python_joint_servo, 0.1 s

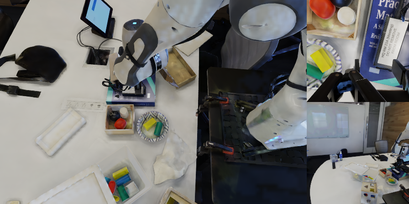R joints 0 36 -15 -125 37 157 119, 517 -161 142, 5 9 -99, 22 -97 -7, 54. Camera 407 298 914, 3 -45 -89, -100 -7 0
arm.servo_j([-0.004, 0.623, -0.266, -2.178, 0.646, 2.744, 2.079])
arm.gripper.move(0.054)

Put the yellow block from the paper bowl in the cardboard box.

arm.servo_j([-0.114, 0.517, -0.007, -2.435, 0.743, 2.993, 1.668])
arm.gripper.move(0.038)
